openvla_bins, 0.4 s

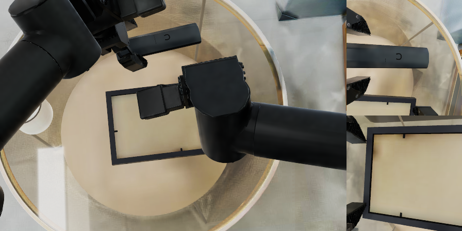R 81 2 950, 8 24 97, -19 -95 25, 72. L -74 -143 944, 33 8 94, 27 95 -18, 42. Camera 920, 0 -26 -97

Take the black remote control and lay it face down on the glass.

135 119 95 128 128 128 219 128 128 128 128 128 128 91
